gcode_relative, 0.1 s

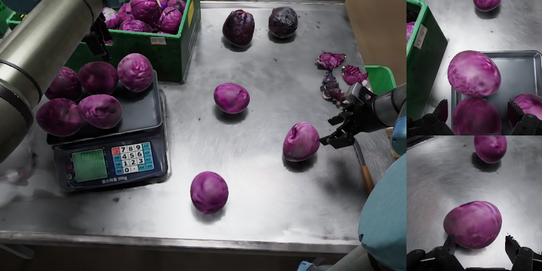R 499 -275 138, 23 46 -86, 89 -45 0, 69. L 651 330 283, 4 -17 -98, -98 -21 0, 81. Camera -6 15 859, 55 6 -83, 6 -100 -3

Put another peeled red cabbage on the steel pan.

T1 G91 G1 X0.0 Y0.0 Z0.0 A0.0 B0.0 C0.0 S69.6
T2 G91 G1 X0.0 Y0.0 Z0.0 A0.0 B0.0 C0.0 S80.1
